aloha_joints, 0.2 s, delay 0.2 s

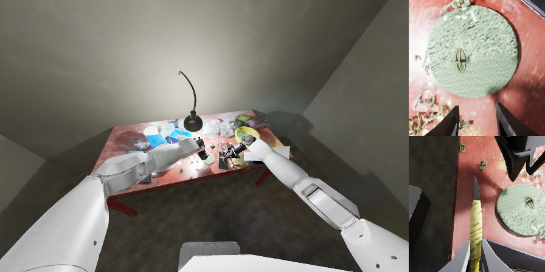R joints -37 -31 47 66 -5 2 75, 619 -104 140, -14 73 -67, 98 19 0, 10. L joints 61 26 -91 -64 45 48 23, 668 46 71, 14 -21 -97, -87 -50 -1, 33. Torso joints -204. Base. Camera 158 58 839, 70 -2 -72, -2 -100 1
[1.056, 0.446, -1.589, -1.117, 0.781, 0.841, 0.409, 0.37, -0.646, -0.546, 0.815, 1.143, -0.093, 0.027, 1.317, 0.11, -0.204, 0.000, 0.000, 0.000]

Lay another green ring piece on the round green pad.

[1.040, 0.579, -1.598, -1.314, 0.776, 0.847, 0.385, 0.40, -0.646, -0.546, 0.815, 1.143, -0.093, 0.027, 1.317, 0.00, -0.204, 0.000, 0.000, 0.000]
